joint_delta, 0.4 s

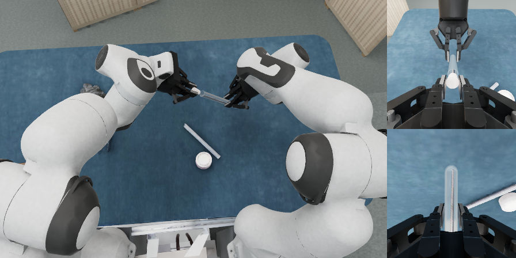R joints -44 15 42 -133 31 135 13, 497 -171 125, -6 53 -85, -99 -10 0, 21. L joints -11 -1 -9 -135 -66 136 68, 484 -35 236, 8 -70 -71, -99 -11 0, 19. Camera 15 -27 1162, 34 -1 -94, -1 -100 1

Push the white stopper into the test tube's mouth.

R500500500500500500500479 L498514491505490509507481
